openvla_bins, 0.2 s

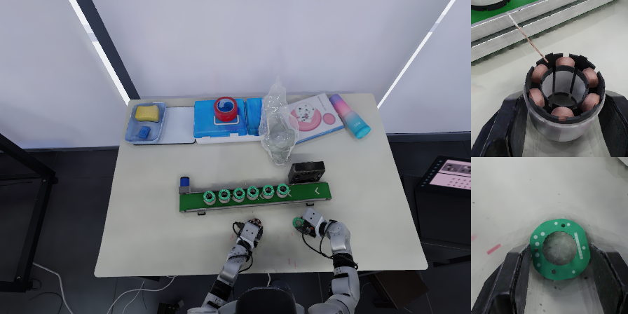R 249 254 1069, -58 1 82, 56 -73 40, 40. L 76 259 1061, 44 -48 76, 88 41 -24, 44. Camera 1084, -2 -46 -89

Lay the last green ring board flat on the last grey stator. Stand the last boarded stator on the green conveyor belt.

102 123 106 128 125 122 94 117 115 103 129 129 130 104
